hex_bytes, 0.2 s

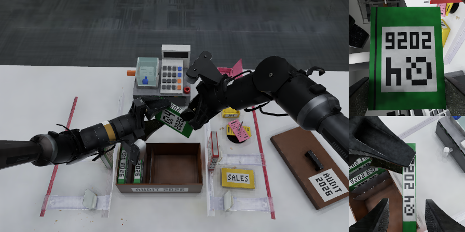R 37 465 314, -56 81 18, 48 14 86, 37. L -32 516 336, 83 19 52, -19 98 -6, 74. Camera 692, 0 84 54, 100 0 0

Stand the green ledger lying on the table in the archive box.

801807857800800800A2E8008008008008008005F4
